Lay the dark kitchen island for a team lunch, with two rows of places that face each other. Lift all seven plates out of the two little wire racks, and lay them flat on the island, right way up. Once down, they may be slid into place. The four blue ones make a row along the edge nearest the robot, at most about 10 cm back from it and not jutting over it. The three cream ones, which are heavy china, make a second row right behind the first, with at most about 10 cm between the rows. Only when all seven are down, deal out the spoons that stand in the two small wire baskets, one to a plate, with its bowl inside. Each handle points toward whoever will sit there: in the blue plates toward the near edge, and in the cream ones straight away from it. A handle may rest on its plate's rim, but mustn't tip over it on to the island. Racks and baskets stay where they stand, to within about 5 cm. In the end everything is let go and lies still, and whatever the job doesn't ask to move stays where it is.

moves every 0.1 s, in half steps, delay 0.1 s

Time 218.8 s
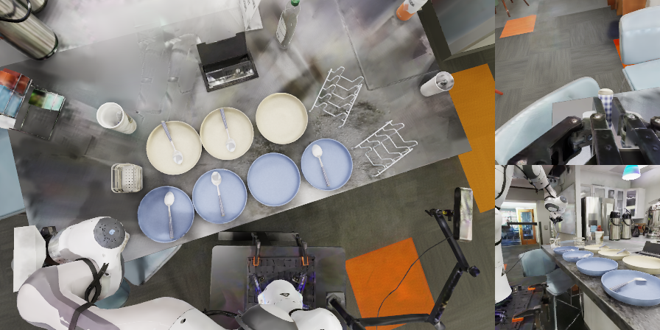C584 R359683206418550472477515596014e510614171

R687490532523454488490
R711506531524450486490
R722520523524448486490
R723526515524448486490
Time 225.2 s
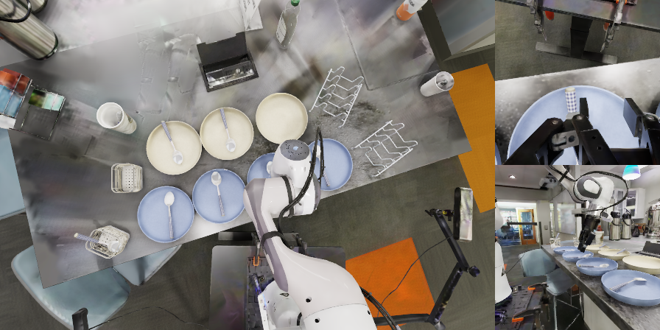C584 R532720241501591459401495488047e545602163

R300474490461556498500
R301480492459556496500
R301482492458556492500
R303482494456554492500
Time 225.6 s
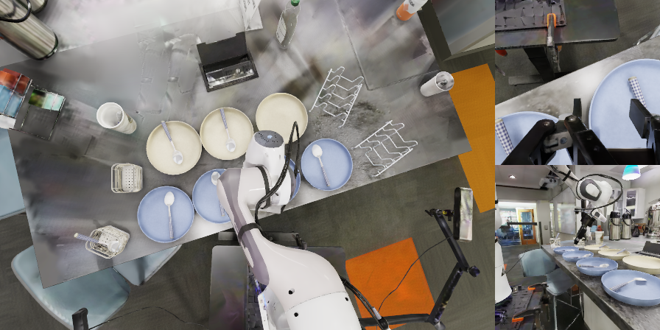C584 R505715238488585448401496516054e541604169

R301482492456552491500
R301482492454552489500
R300482490453550487500
R300484490452550487500
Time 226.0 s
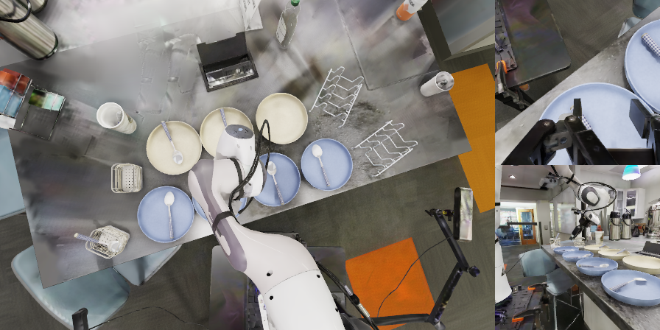C584 R477713235476576440409504541054e536608177

R300484490452548487500
R300486488450548487500
R300488488450546487500
R298492488449546485500
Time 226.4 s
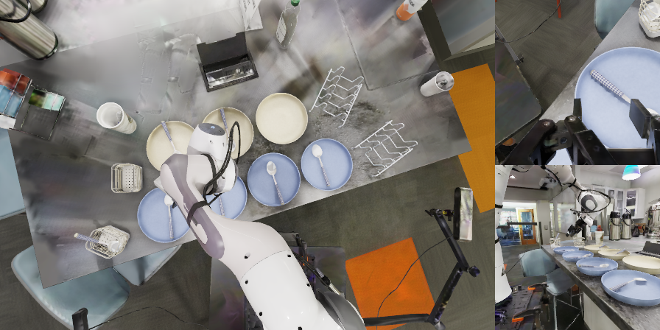C584 R450710232464566434422518560054e530613184

R296496491449546485500
R294500491449548485500
R294504487448548488500
R293506485448548488500
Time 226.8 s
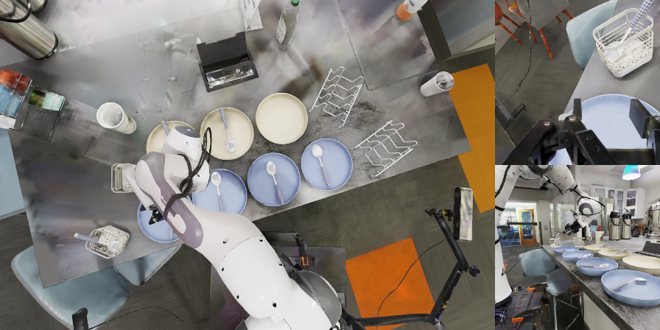C584 R423708228452553430439537570054e522620190

R309510483450544489500
R327512482452540489500
R366514484462530492500
R399514487469524495500
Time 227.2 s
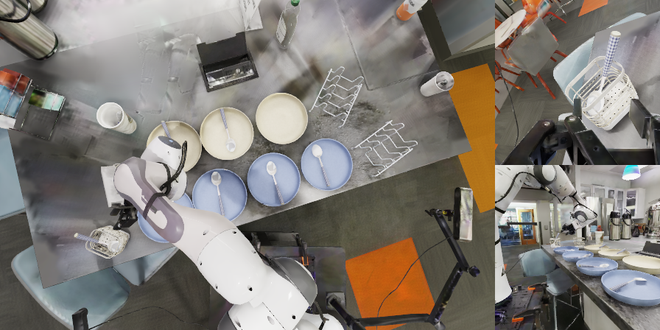C584 R398708224439541432456553572054e515627193

R435510496477516495500
R456508503483510496500
R467506507488508498500
R471504506490506498500
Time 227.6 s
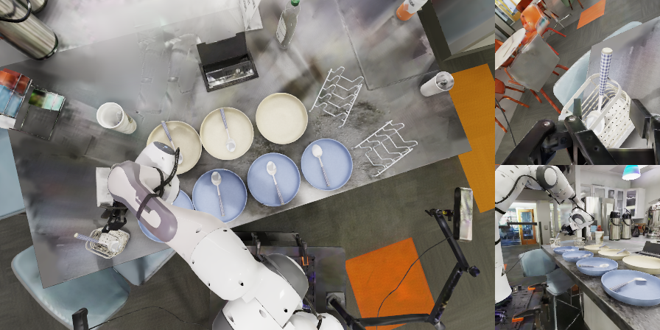C584 R391709222436537433461559570054e512629194

R470506505490506500500
R472508502490504500500
R476510502492504499500
R482510501
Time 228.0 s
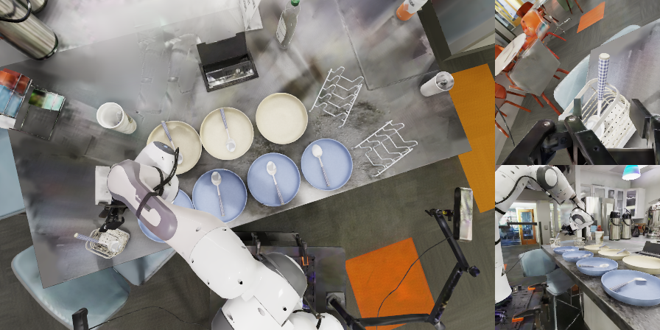C584 R390709223435535433462561569054e512630194

R490506502
R496502503
R501498504
R504496501
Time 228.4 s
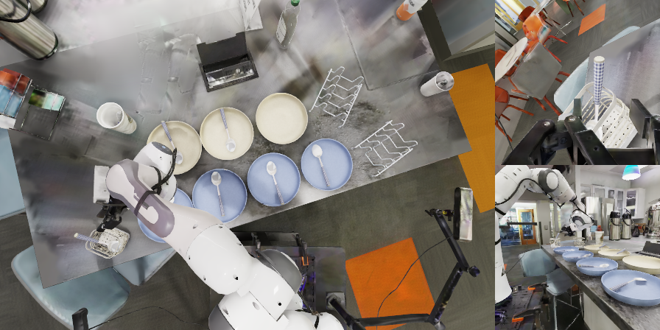C584 R387711223434534433463563568054e510633195

R504496499
R506498497
R505498495
R505498495
R505498495
R505498495
R505498495
R490498489
R477496483
R448504463
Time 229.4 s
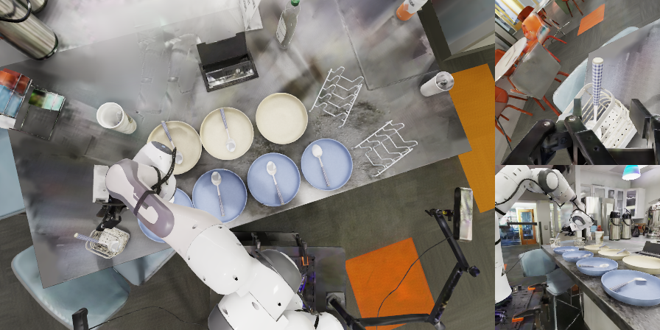C584 R387710223434534433463563569054e509633195

R423510449
R415522444
R417530446
R434530464
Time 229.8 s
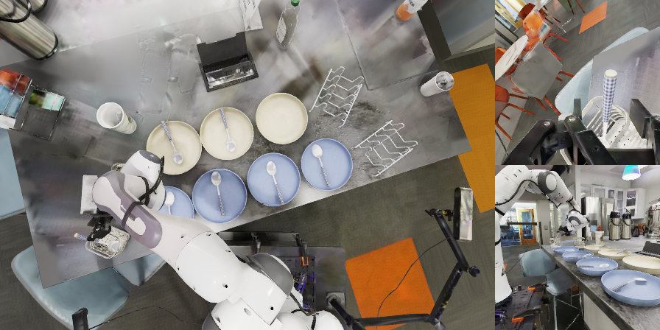C584 R379711214435535432463563568054e506633192

R448526480
R463518498
R471512506
R475508510
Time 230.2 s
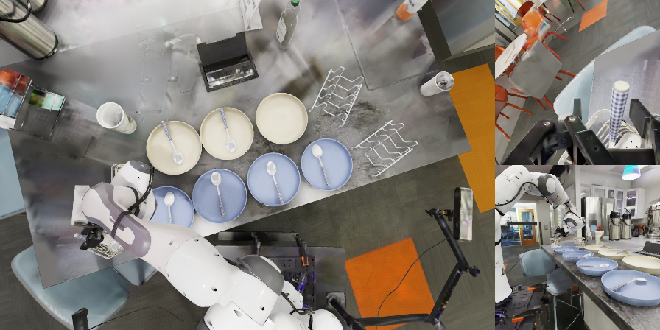C584 R373714208436536432463563568054e502635191

R477506512
R479504509
R479504509
R479504509
R481506509
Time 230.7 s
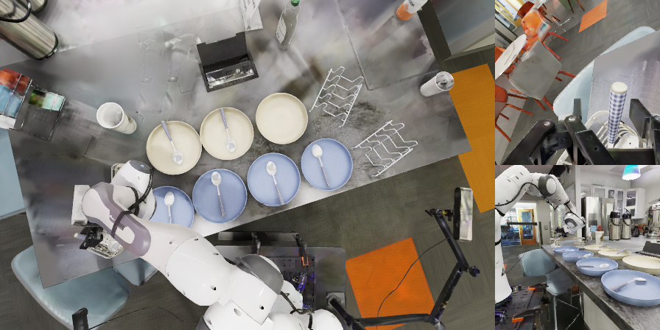C584 R373714209436536432463563569054e502635191

R483506509498502502460
R489504506498500502460
R495502507500500500460
R501498504500500500460
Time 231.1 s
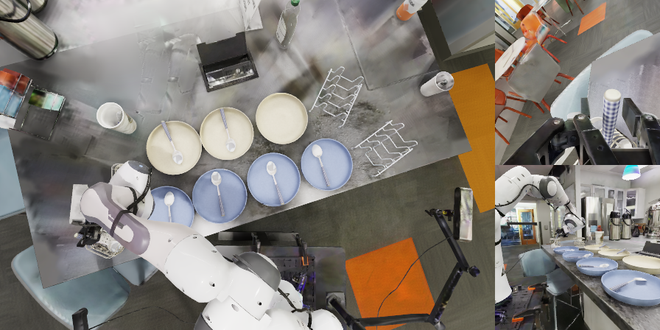C584 R370715209435535433463563569035e501637192

R505498503500500500469
R506498501500498500480
R506498499502498500485
R506500497502498498485
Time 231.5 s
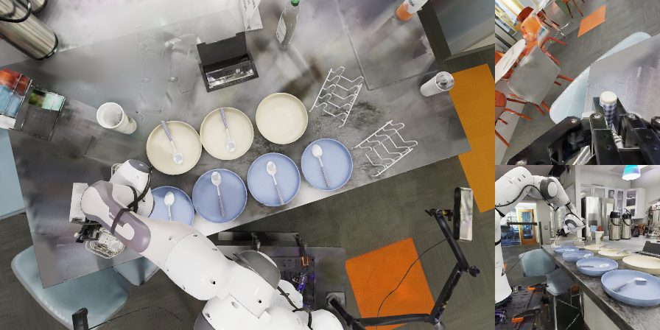C584 R370715210434534433463563569015e501638192

R505500495502498498485
R505500495
R505502495
R506500497
R506500497
R504498497
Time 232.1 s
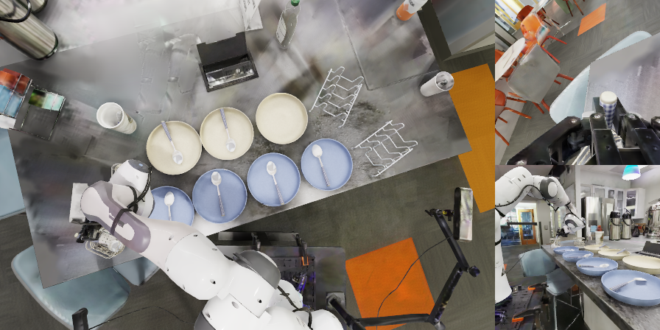C584 R370715210434535433463563569015e501638193

R504498497
R504498497
R504498497
R504498497
R504498497
R504500497
R504500497
R504502497
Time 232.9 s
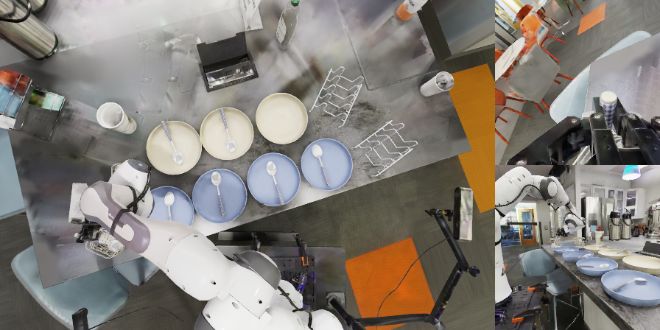C584 R370715210435535433463562569015e501637192

R504502497
R504502497
hold
hold
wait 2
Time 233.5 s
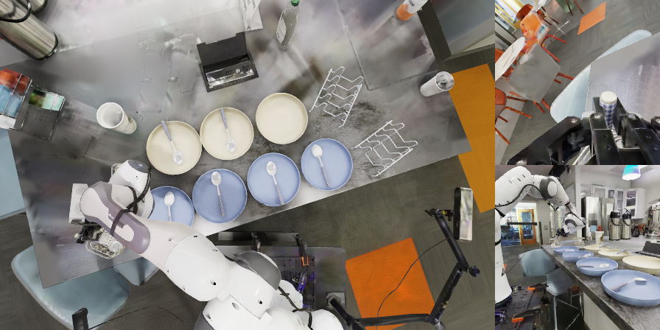C584 R370715210435535433463563569015e501637192

hold
R497494505
R495486507
R486466512
R478448517
R468420527
R459400535
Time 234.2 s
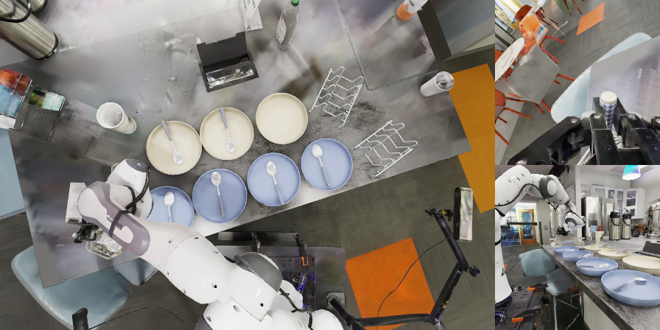C584 R370711211434536434464563569015e502636192

R448378542
R440364548
R457380561501500496490
R474402571503504491490
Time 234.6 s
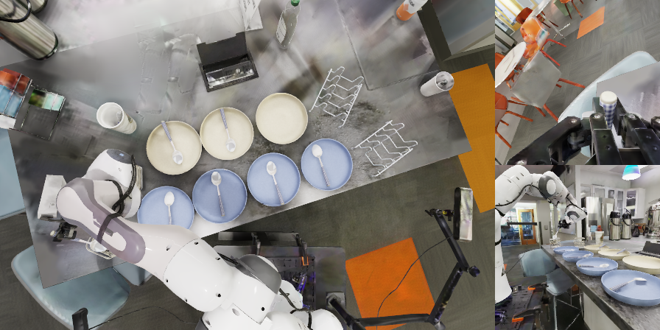C584 R365692216434536434465562570015e501635191

R524434602504510483490
R566456626505516477490
R604474638504518475490
R630478638502518473490
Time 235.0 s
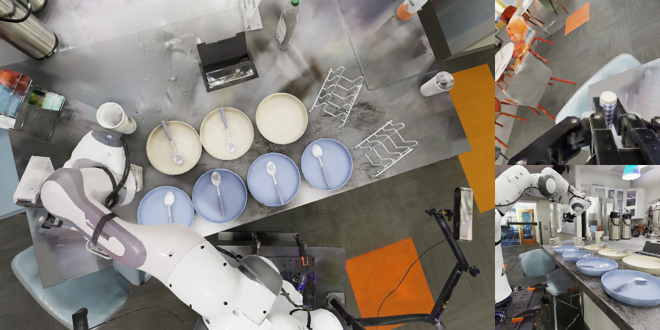C584 R369681230434545440475563574015e502635191

R645484630500520476490
R650490621500520476490
R654502610500520476490
R655508602500520476490
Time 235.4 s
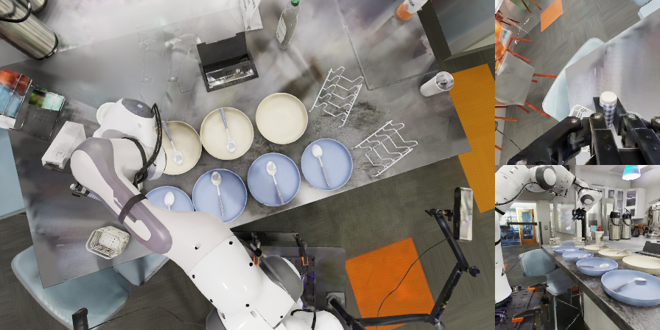C584 R391678252434555449493563577015e510631194

R656514596500522476490
R658518593498522476490
R659522589498522476490
R659524587499522478490
